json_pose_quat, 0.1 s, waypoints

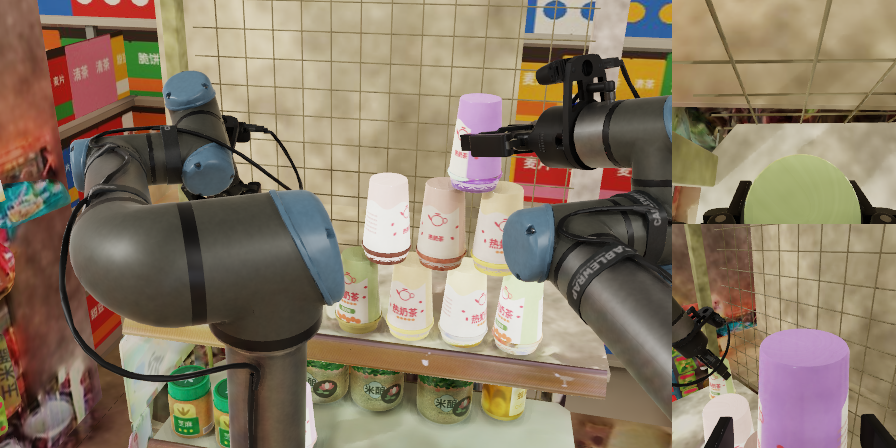R 404 -77 607, 66 71 -25, 74 -68 0, 82. L 563 374 372, 49 1 -87, 3 -100 0, 62. Camera -537 -115 883, 88 23 -40, 26 -97 0
{"right": {"position": [0.404, -0.077, 0.607], "rotation": [0.246, -0.724, -0.318, -0.561], "gripper": 0.082}, "left": {"position": [0.563, 0.374, 0.372], "rotation": [0.001, -0.967, -0.013, -0.256], "gripper": 0.062}}

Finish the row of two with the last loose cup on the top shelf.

{"right": {"position": [0.343, -0.079, 0.558], "rotation": [0.296, -0.672, -0.361, -0.575]}, "left": {"position": [0.557, 0.343, 0.434], "rotation": [0.000, -0.967, -0.010, -0.256], "gripper": 0.022}}
